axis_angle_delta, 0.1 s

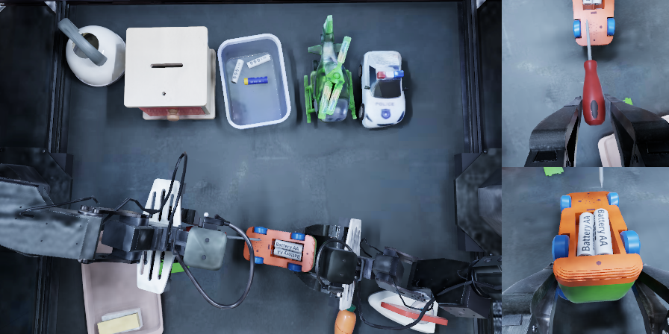R -92 -72 46, 14 82 -56, 99 -17 0, 60. L -56 100 149, -6 -38 -92, -99 13 1, 23. Camera -11 -10 749, 11 4 -99, 1 -100 -4

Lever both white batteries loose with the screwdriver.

right position: 0.0 0.0 0.0; rotation: 0.24 0.04 -0.97 0.1; gripper: 1.9
left position: 1.9 0.9 1.5; rotation: -0.92 -0.19 0.34 7.9; gripper: 0.0
